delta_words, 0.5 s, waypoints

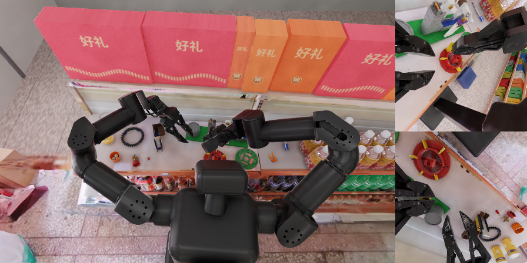R 51 950 538, -42 86 30, -52 -50 69, 4. L -38 958 555, 61 73 -32, -62 18 -76, 31. Camera 1088, 1 85 53, 100 -1 0

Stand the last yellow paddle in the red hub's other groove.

R left 6 down 72 near 60 tipnear 29 cw 16 tipright 9 close 4 L down 1 tipaway 0 open 1
